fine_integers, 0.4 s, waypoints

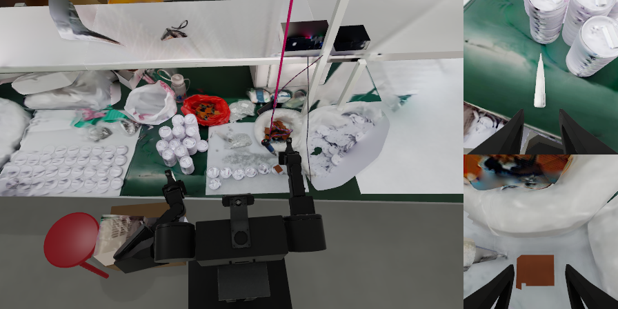R 505 -305 29, 54 -3 -84, -5 -100 1, 53. L 366 282 92, 65 17 -74, 26 -97 1, 37. Camera -182 32 1351, 48 -3 -88, -8 -100 -1
50493,-30461,2928,29907,-761,8880,5296,36620,28176,9238,-28253,-3810,-10987,3688

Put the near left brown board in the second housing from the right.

50543,-29863,2128,29941,-807,8958,5398,36661,28185,9273,-28269,-3809,-10959,3790
